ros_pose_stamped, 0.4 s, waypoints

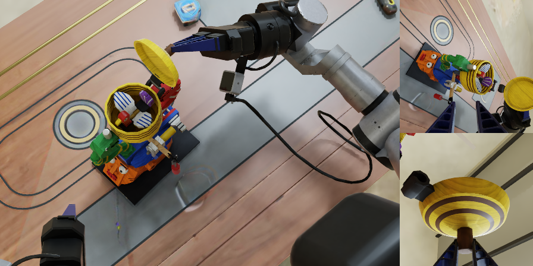R 537 -78 332, 22 92 32, -70 -8 71, 16. L 392 228 378, 69 -34 -64, 47 -47 75, 24. Camera 142 183 1201, 26 -21 -94, -63 -78 0
right_pose: {position: {x: 0.5366, y: -0.0782, z: 0.3318}, orientation: {x: -0.141, y: 0.566, z: 0.723, w: 0.372}}
right_gripper: {position: 0.0158}
left_pose: {position: {x: 0.3924, y: 0.2284, z: 0.3776}, orientation: {x: 0.817, y: 0.393, z: 0.262, w: 0.331}}
left_gripper: {position: 0.0238}

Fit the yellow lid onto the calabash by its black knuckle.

right_pose: {position: {x: 0.5371, y: -0.0792, z: 0.3324}, orientation: {x: -0.141, y: 0.566, z: 0.722, w: 0.373}}
right_gripper: {position: 0.0000}
left_pose: {position: {x: 0.3957, y: 0.2471, z: 0.3651}, orientation: {x: 0.841, y: 0.331, z: 0.288, w: 0.315}}
left_gripper: {position: 0.0226}
